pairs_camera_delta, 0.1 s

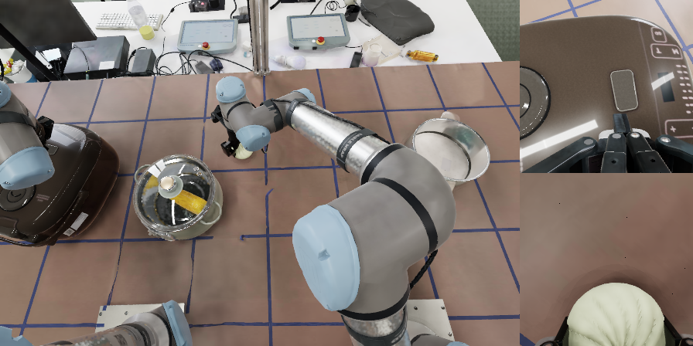R -66 -89 898, 3 41 91, 73 -63 26, 74. L -587 -69 652, -43 20 88, 34 -86 37, 0. Camera 803, -4 -40 -91

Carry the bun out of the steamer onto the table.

R: position x=+0 y=+2 z=+4 rotation rx=+0.0 ry=+0.0 rz=-0.1 grip=-11 | L: position x=-17 y=-5 z=+17 rotation rx=-0.1 ry=-0.8 rz=-1.9 grip=-1
